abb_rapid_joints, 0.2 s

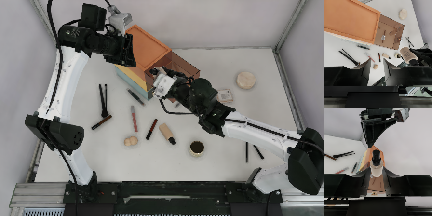R joints 50 80 56 26 3 -40, 326 29 330, 69 72 4, 54 -55 64, 37. L joints -16 104 126 -71 21 2, 383 141 332, 48 -51 -71, -49 -83 26, 39. Camera -173 7 949, 51 3 -86, 0 -100 -3
T_ROB_R: MoveAbsJ [49.7,80.2,56.0,26.3,3.3,-40.0], vmax, fine, tool0;
T_ROB_R: g_MoveTo 36.6;
T_ROB_L: MoveAbsJ [-15.6,104.4,125.6,-71.4,20.7,1.9], vmax, fine, tool0;
T_ROB_L: g_MoveTo 39.3;

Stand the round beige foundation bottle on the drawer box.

T_ROB_R: MoveAbsJ [40.3,94.3,75.4,13.0,0.0,-17.4], vmax, fine, tool0;
T_ROB_R: g_MoveTo 22.2;
T_ROB_L: MoveAbsJ [-11.2,100.8,120.4,-69.6,27.8,-1.0], vmax, fine, tool0;
T_ROB_L: g_MoveTo 39.5;
